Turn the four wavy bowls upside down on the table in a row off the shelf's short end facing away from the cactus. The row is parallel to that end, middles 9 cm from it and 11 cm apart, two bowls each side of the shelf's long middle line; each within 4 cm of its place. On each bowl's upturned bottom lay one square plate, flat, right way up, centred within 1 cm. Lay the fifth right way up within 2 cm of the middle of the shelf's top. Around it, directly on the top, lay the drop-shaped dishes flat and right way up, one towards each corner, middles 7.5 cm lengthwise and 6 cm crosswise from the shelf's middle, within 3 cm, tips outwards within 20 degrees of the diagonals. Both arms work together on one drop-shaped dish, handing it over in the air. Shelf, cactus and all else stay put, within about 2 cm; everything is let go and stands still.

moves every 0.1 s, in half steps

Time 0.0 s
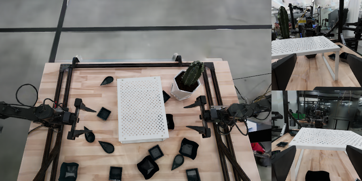C567 R556683294400501497497492600080 L453684288599500490490506401080

L501500504
L504504512501494506500
L509506523502488512500
L513510535500484516500
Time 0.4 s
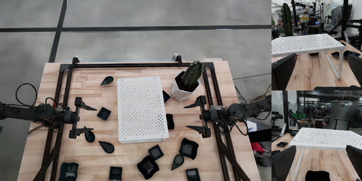C567 R556683294400501497497492600080 L454685291600505495495507400080

L517516548501480520500
L518518558499476524500
L517522568498472527500
L517528576496470531500
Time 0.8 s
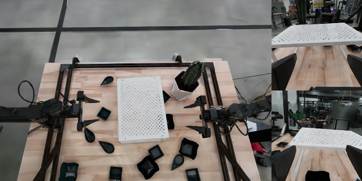C567 R556683294400501497497492600080 L457689304597522512511506401080

L516532585494468533500
L513536593490466534500
L507542598489464534500
L500548601486464532500
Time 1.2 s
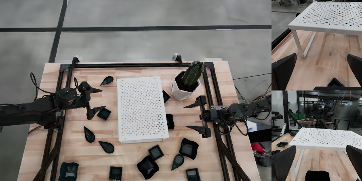C567 R556683294400501497497492600080 L459697322583547531533505406080

L494552600484466530500
L486554601482466529500
L481558594481468527500
L475558586481470523500
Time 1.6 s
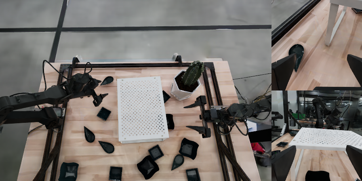C567 R556683294400501497497492600080 L456708342563566541553502415080

L472554577483474521500
L471550567482476517500
L475542550486480514500
L479534535489486510500
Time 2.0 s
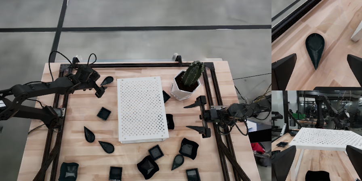C567 R556683294400501497497492600080 L451717353549577542565500424080

L487520522495492505500
L493510507
hold
hold
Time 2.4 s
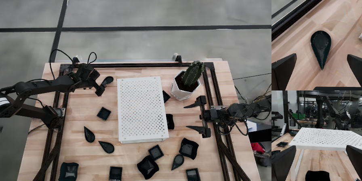C567 R556683294400501497497492600080 L449719355547578542567500426080

hold
hold
L507518505500498500482
L516534512502498498483
L518540512502498498489
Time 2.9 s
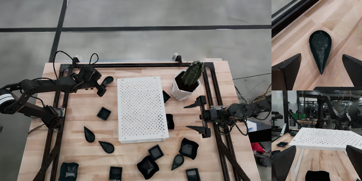C567 R556683294400501497497492600080 L451723356547577543568499426064

L514536510
L509528509
L507524505
L505514503500500500460
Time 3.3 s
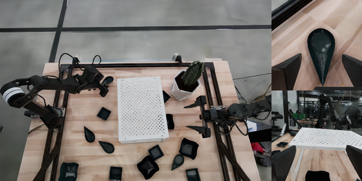C567 R556683294400501497497492600080 L453728358547577543568499427057

L500506500500500498460
L498502500500500500460
L500500500500500500467
L502500500500500500470
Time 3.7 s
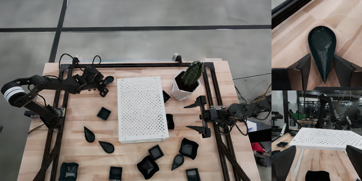C567 R556683294400501497497492600080 L453729358547577543568499427032

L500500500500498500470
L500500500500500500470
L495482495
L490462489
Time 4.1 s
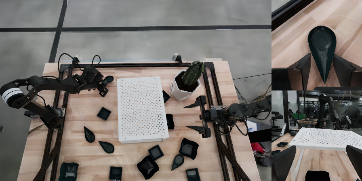C567 R556683294400501497497492600080 L452727358547577543568499427032

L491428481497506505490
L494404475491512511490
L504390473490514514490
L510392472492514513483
